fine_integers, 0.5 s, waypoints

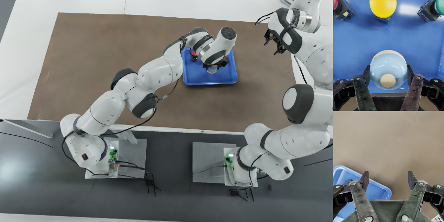R 558 -504 206, 0 0 -100, -80 -60 0, 71. L 497 -215 77, 9 -2 -100, 10 -99 3, 63. Camera -152 28 1127, 33 1 -94, 6 -100 1
55849,-50440,20552,28060,-14078,13,7096,49650,-21451,7714,31081,1588,1407,6336

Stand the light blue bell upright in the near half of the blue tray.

55837,-50443,20542,28060,-14063,7,7146,48433,-20894,2135,31298,1624,90,2377
